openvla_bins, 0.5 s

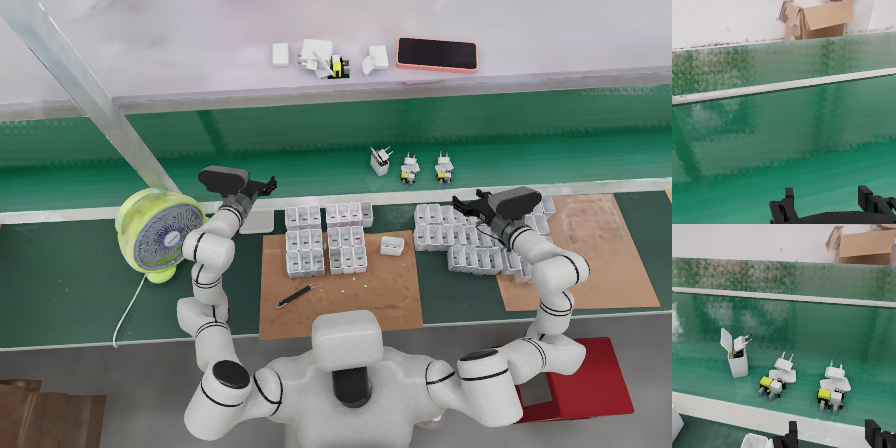R 334 -68 1001, -25 -47 85, 95 -27 14, 62. L -198 -117 1029, 14 -49 86, 99 14 -8, 62. Camera 1038, -1 -42 -91

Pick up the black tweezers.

128 128 128 128 128 128 255 140 183 120 122 143 174 198
